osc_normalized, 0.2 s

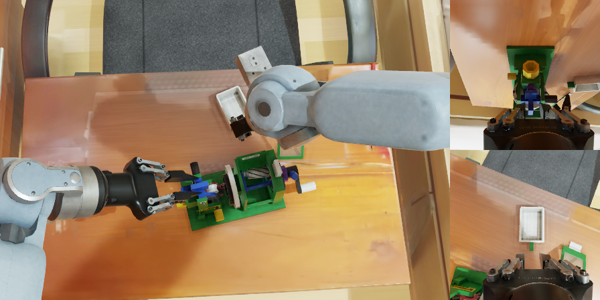R 480 -64 56, 23 11 -97, 38 -92 -1, 24. L 363 34 114, 15 -78 -60, 98 19 0, 24. Camera 102 -2 1099, 31 -2 -95, -5 -100 0

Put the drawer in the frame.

[-0.004, -0.004, -0.011, 0.000, 0.000, 0.000, 0.53, 0.000, 0.000, 0.000, 0.000, 0.000, 0.000, 0.53]
